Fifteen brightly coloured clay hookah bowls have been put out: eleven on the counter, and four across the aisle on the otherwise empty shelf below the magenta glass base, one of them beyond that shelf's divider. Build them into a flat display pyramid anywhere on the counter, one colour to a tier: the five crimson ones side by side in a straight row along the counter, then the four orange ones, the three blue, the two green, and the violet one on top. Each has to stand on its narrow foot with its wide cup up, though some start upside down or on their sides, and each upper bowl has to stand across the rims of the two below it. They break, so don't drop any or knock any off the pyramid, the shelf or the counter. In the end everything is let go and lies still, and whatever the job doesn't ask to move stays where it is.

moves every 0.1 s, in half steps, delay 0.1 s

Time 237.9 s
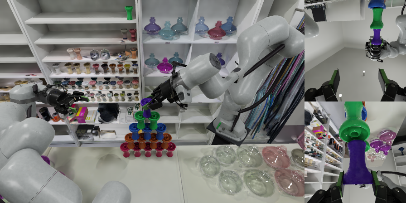C540 R494633396429569513482500402055e644571440 L423636399593498462538500593079e402615324

hold
R503500499501502498525
R503500499501502498525
R503500499501502498525
R502500501501502498519
R509496501501502498507
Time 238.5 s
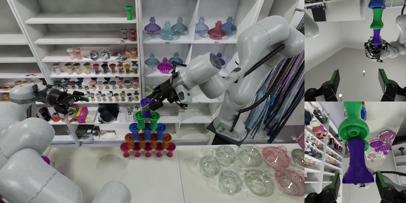C540 R494632396429569513482500402076e643570440 L423636399593498462538500593079e402615324

R514492500
R524482497
R535474495
R543450498
R548428504499500502500
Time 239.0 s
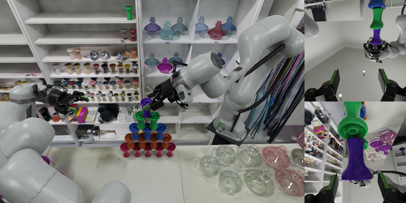C540 R495630394429569514481501402080e644571440 L423636399593498462538500593079e402615324

R533412512499502502500
R516408518499502502500
R504426519
R496446517499502497500
R499468512
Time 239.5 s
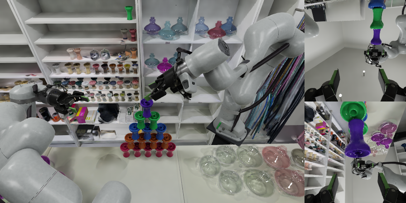C540 R495616396427567516478500402080e648571441 L423636399593498462538500593079e402615324

R501484506
R502494501496496495500
R502502501496496495500
R502504501497496493500
R503504499497496493500
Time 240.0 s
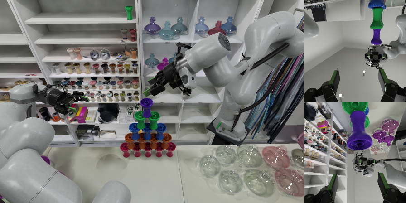C540 R495612397427566518477500403080e647571441 L423636399593498462538500593079e402615324

R503504499499496494500
hold
hold
hold
hold
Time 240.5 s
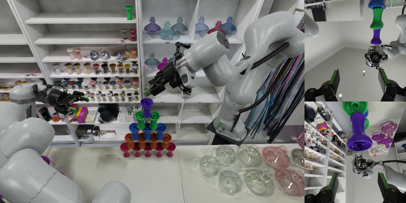C540 R495613397429568516478500402080e647571441 L423636399593498462538500593079e402615324

hold
hold
hold
hold
hold
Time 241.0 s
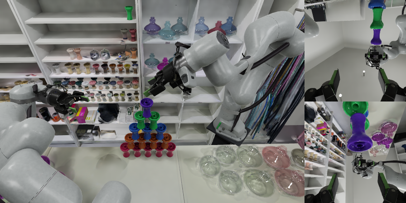C540 R495613397429568516478500402080e647571441 L423636399593498462538500593079e402615324

hold
hold
hold
hold
hold
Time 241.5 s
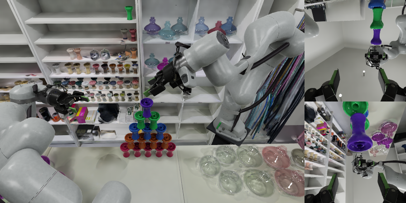C540 R495613397429568516478500402080e647571441 L423636399593498462538500593079e402615324

hold
hold
